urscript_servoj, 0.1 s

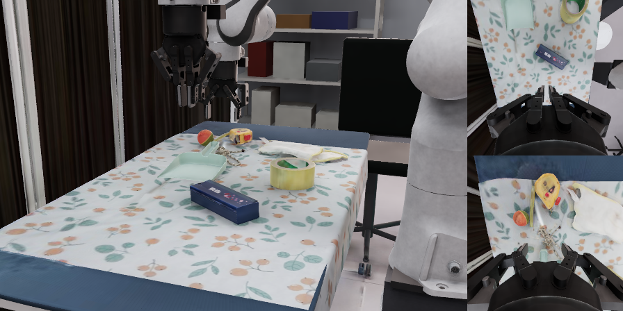R joints 29 21 -27 -124 15 143 35, 573 -223 106, 3 0 -100, -100 -6 -3, 75. L joints -11 -15 9 -142 3 126 41, 441 238 246, -1 0 -100, -100 -1 1, 12. Camera 15 1061 406, 36 -89 -28, -93 -38 0
servoj([0.5144, 0.3598, -0.4720, -2.1562, 0.2579, 2.4915, 0.6027]) # right
rq_move(30) # right
servoj([-0.1871, -0.2693, 0.1513, -2.4709, 0.0491, 2.1995, 0.7082]) # left
rq_move(220) # left

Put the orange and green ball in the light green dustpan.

servoj([0.4328, 0.4677, -0.4470, -1.9889, 0.2905, 2.3932, 0.5506]) # right
